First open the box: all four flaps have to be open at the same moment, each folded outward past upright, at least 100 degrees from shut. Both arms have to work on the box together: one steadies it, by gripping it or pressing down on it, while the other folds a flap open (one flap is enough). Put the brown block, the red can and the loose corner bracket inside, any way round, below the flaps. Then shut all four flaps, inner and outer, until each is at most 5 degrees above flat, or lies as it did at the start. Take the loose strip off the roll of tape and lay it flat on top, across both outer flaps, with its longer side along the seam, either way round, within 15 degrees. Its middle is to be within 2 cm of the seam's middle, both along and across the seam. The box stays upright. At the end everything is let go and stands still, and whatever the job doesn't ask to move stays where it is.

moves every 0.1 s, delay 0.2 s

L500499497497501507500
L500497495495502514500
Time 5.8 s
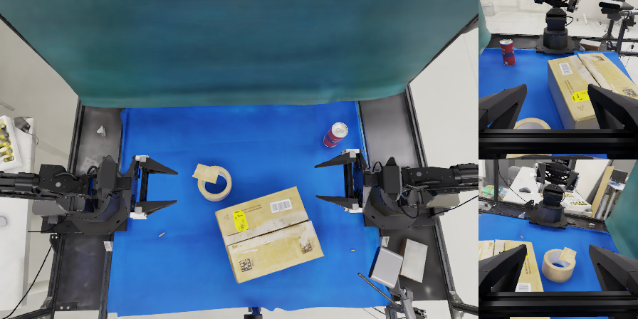C574 R546679288400504499499481598065 L461682287600509501502496400065

R500501499499500492500 L500491492492502517500
R501501499499500484500 L501488491491502517500
R501497497498500480500 L504490488490502516500
R501495497498500480500 L509493486489502516500
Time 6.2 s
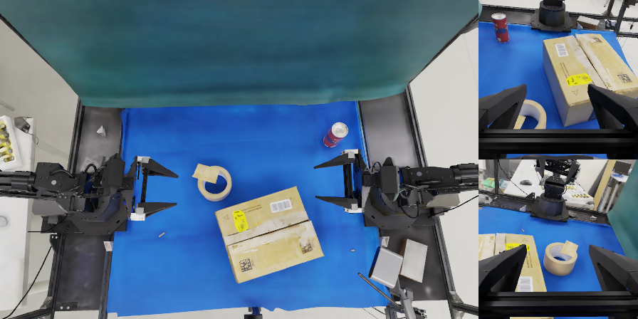C574 R546681288401512499497482598065 L461684285596527499502489401065

R498498495497499480500 L514497483488502515500
R495502494497498479500 L519502481487502515500
R491507494496498479500 L523506478485502514500
R488512494496498479500 L525508477485502513500
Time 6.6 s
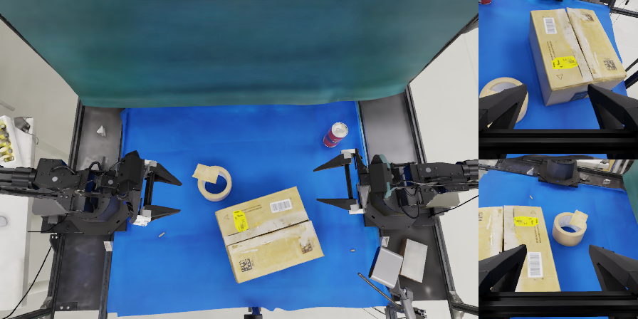C574 R546683287407538497492486599065 L464685280588547491503476403065

R485516495495497480500 L526511477484503513500
R484520497495497480500 L526512476484503512500
R484522501493497481500 L526513477483503511500
R484523502492496482500 L527513479483502510500
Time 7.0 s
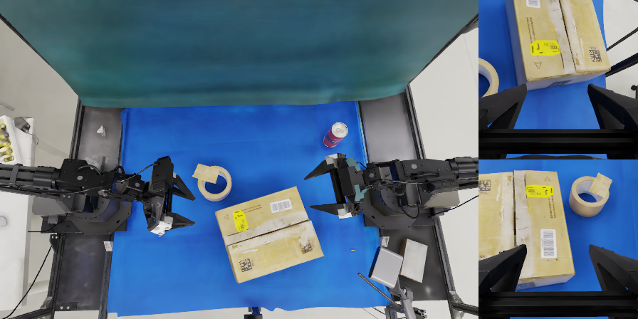C574 R543691283422562491484493598065 L472692272577560479507459409065

R483524504490496483500 L528512481482502510500
R483523505489495484500 L528512481481501509500
R484520505489495485500 L528509484482501508500
R485515506490496488500 L525506486484500506500
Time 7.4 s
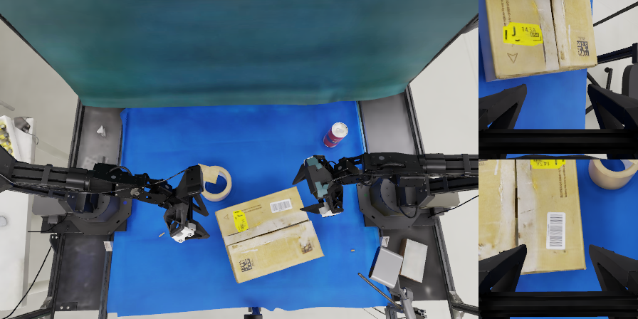C574 R539701283439578482478505597065 L480700265567566465511445417065

R487511505491496491500 L521503490487500504500
R490503504495498496500 L514497494492500501500
R492501505496498497500 L512495496494501500500
R493500504497498498500 L512494496494501499500
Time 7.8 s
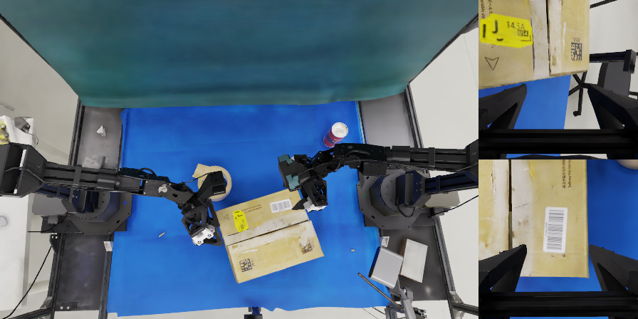C574 R534711284458585468474522594065 L487708259558566451519431430065

R493500506497498498500 L512494497494501500500
R493499505497498498500 L511493498495501499500
R494498505498499499500 L510492498496501499500
R494497505498499499500 L510492498496500499500
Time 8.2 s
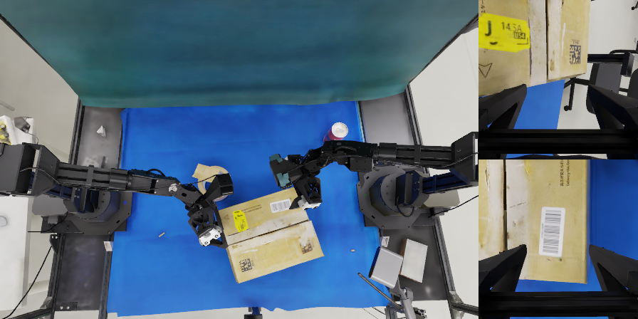C574 R533715284465586464473528592065 L490710256555564446521428434065

R494497505498499499500 L510492498496500499500
R494497506498499499500 L510492498495500498500
R495495505 L507490500497501497500
R496492504 L506489502498500497500
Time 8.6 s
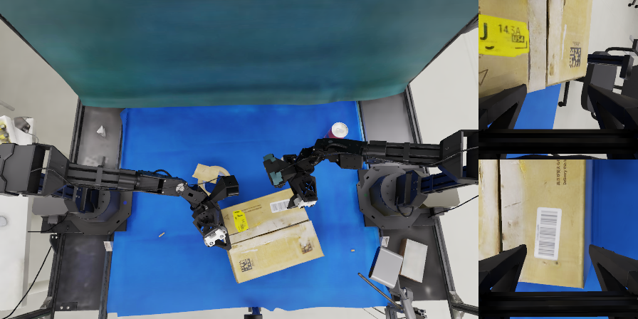C574 R532717285470587461472532591065 L492713255552564443523426437065

R496491503500500503500 L505486502499500496500
R496490504500500504500 L504487502499500496500
R496490504500500504500 L504486502500500496500
R496490504500500503500 L504487502500500496500
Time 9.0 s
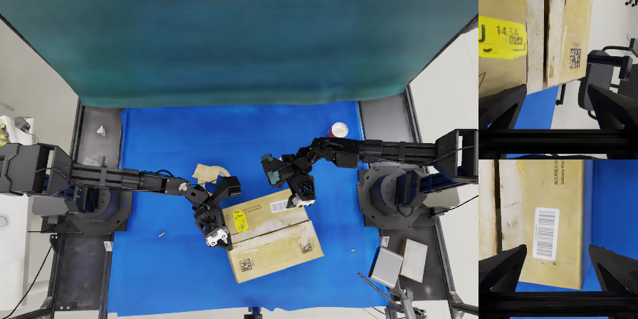C574 R532718285472587460472533590065 L493713255552563442523425439065

R497492503 L503488502500500497500
R498494501 L502490501
R499495501 L501491501
R500496500 L500495501
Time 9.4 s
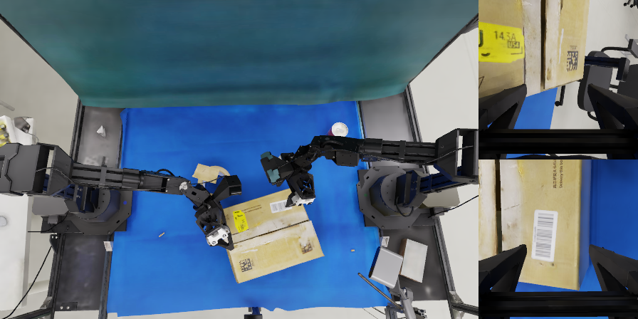C574 R531717286471587460472533590065 L494712255553562442522424439065

R500497500 L500497500
hold
hold
hold
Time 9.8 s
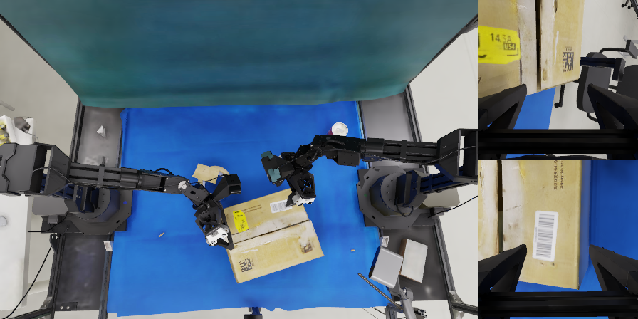C574 R531716286470586460472532590065 L494710255553561442521424439065

hold
R501508499 L503504498
R502515499 L505508497
R504519499 L506511495
R506521498 L505514495
R506521498 L503515495
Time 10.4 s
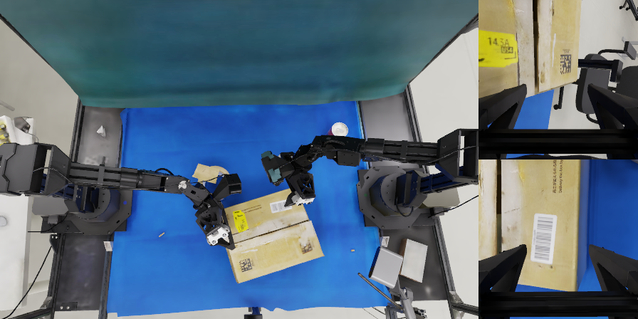C574 R530717286467586460470531590065 L495710255555560442520423439065

R505520498499501497500 L501515493
R505520498499500497500 L500515493
R505519498499500497500 L499516493
R505519498499500497500 L499516493
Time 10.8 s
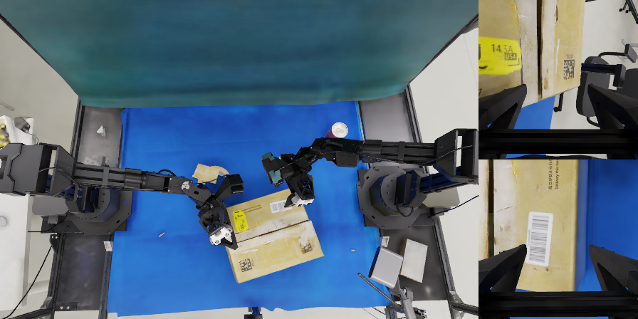C574 R530720286467586460471531591065 L496712255556560443520423439065

R506516498499500497500 L498515493
R506514498499500497500 L497514495
R506512498500500496500 L496513495500501503500
R506512499500500496500 L496512495500501503500
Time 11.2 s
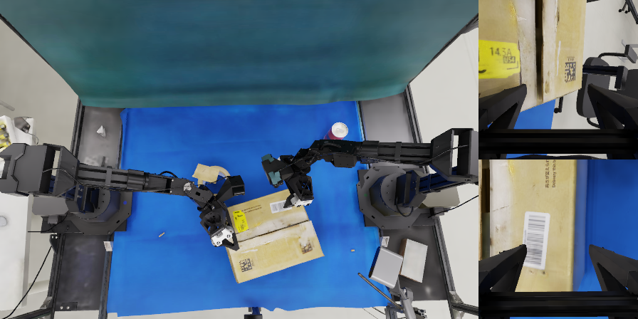C574 R530723286466585460470531590065 L497713255556560443520423439065

R506511499500500496500 L495513495500502503500
R506511499500500496500 L495513495500502503500
R506511498500500496500 L495510496
R505510499500500497500 L496508497
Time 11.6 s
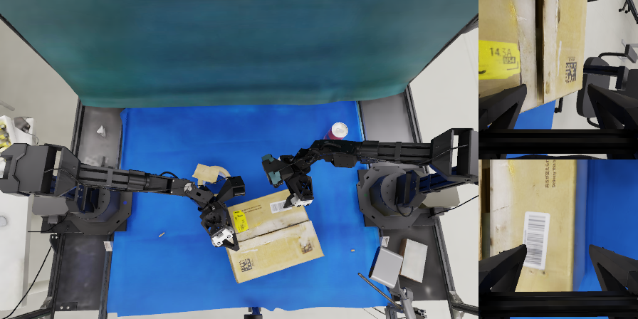C574 R530723286466585460470531590065 L497714254556560442520423439065

R505510498500500497500 L496508497
R505510499500500497500 L497505493
R505510499500500497500 L498502489
R505510499500500497500 L501503483
R505510499500500497500 L502503477
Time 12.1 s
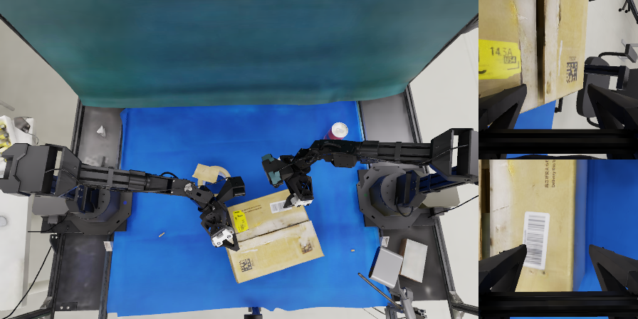C574 R530723286466585460471531590065 L497714254556560442521423440065

R505510499500500497500 L503503473
R506511499500500497500 L504503473
R506511498500500496500 L503494479
R505510498500500497500 L501484485
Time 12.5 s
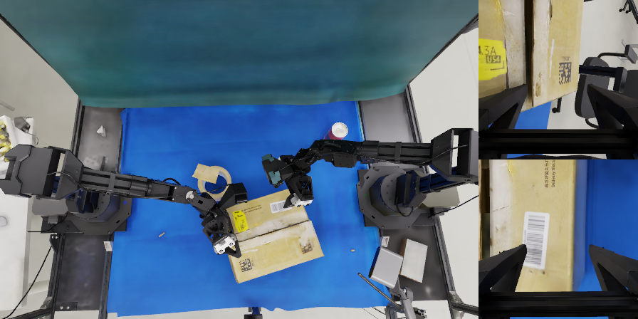C574 R530723286466585460471531591065 L499714249555560443521423440064

R505510498500499497500 L504473485
R505510499500500497500 L507464483
R505510499500500497500 L509459475500501496500
R505510498500499497500 L510458469500501496500
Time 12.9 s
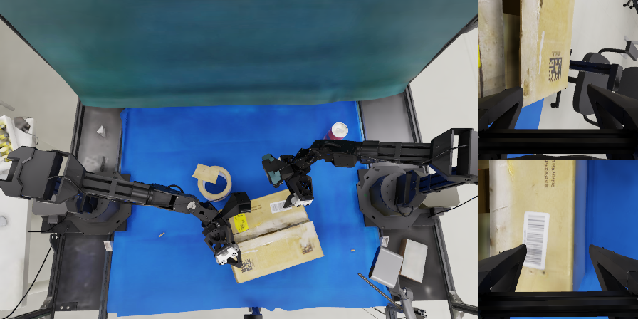C574 R530723286466585460471531591065 L499712243552563442524424439064

R505510498500499497500 L510464473500501496500
R506510499500499497500 L511473470501501496500
R505510498500499497500 L513480466500500496500
R506510499500499497500 L513487468
